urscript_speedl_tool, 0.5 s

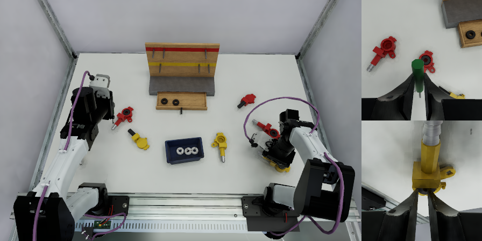R 385 901 322, 0 100 -2, 50 1 86, 14. L -259 763 506, 13 47 87, 99 1 -16, 15. Camera 938, 0 87 50, 100 0 0

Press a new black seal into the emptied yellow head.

speedl(in_tool([0.005, 0.001, -0.032, 0.00, 0.00, 0.00]), a=5) # right
rq_move(219) # right
speedl(in_tool([0.000, 0.000, 0.000, 0.00, 0.00, 0.00]), a=5) # left
rq_move(255) # left
